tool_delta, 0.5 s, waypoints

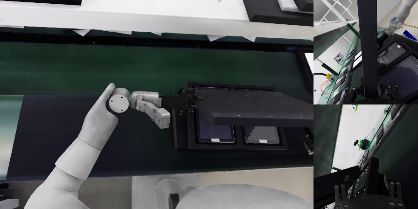R 687 624 214, -43 -4 90, 38 90 22, 70. L 192 509 195, 100 0 0, 0 65 -76, 24. Camera 753, 10 94 34, 99 -11 0

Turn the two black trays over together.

R469509503503486540501 L474523508499499543476
